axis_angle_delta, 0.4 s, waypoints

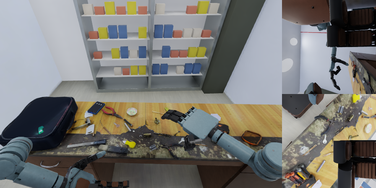R 420 -181 157, 11 -7 -99, -96 -26 -9, 144, tips -80 -43 124, -125 -203 92, -100 -216 87, -14 -81 61, 5 -92 52. L 256 104 188, 22 -76 61, -39 -64 -66, 147, tips -81 47 121, -118 210 87, -92 223 82, -12 82 62, 8 92 53. Base. Camera 56 2 664, 79 0 -61, 0 -100 0

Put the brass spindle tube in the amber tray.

right gripper: 14.4; thumb: 0.0 0.0 0.0; index: 0.0 0.0 -0.1; middle: 0.0 0.0 0.0; ring: 0.0 0.0 0.1
left position: 0.0 0.0 0.0; rotation: 0.06 0.08 1.00 0.1; gripper: 14.7; thumb: 0.0 0.0 0.0; middle: 0.0 0.0 0.0; ring: 0.0 0.0 -0.1; little: 0.0 0.0 -0.1
base: 1.8 0.7 0.0
